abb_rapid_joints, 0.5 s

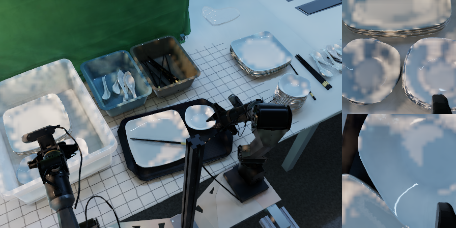R joints -29 71 -14 69 38 -22, 222 -281 60, 52 35 -78, -71 -32 -62, 30. L joints -2 43 -46 1 52 -3, 230 296 255, 71 0 -70, 1 -100 1, 29. Camera -410 213 1142, 55 -27 -79, -44 -90 0
T_ROB_R: MoveAbsJ [-29.3,71.2,-13.9,69.3,38.4,-22.5], vmax, fine, tool0;
T_ROB_R: g_MoveTo 29.5;
T_ROB_L: MoveAbsJ [-2.3,42.6,-46.1,1.5,51.5,-3.2], vmax, fine, tool0;
T_ROB_L: g_MoveTo 28.9;

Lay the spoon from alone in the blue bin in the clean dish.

T_ROB_R: MoveAbsJ [-9.0,72.7,-30.4,54.4,33.5,4.5], vmax, fine, tool0;
T_ROB_R: g_MoveTo 20.2;
T_ROB_L: g_MoveTo 29.7;
